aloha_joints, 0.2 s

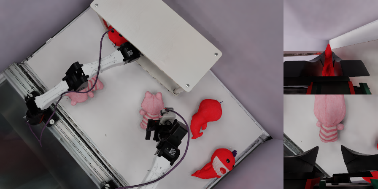R joints 13 112 91 -53 -27 -28, 380 -156 106, 13 49 -86, 73 -64 -26, 84. L joints -13 161 146 -6 -46 52, 689 285 125, 80 55 -25, 2 -44 -90, 25. Camera 394 -41 1191, 4 5 -100, 75 -66 0
[-0.234, 2.806, 2.543, -0.111, -0.805, 0.907, 0.30, 0.224, 1.954, 1.592, -0.933, -0.468, -0.495, 1.00]

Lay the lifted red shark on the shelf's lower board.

[-0.231, 2.811, 2.537, -0.099, -0.804, 0.909, 0.81, 0.223, 1.962, 1.589, -0.938, -0.482, -0.490, 1.00]
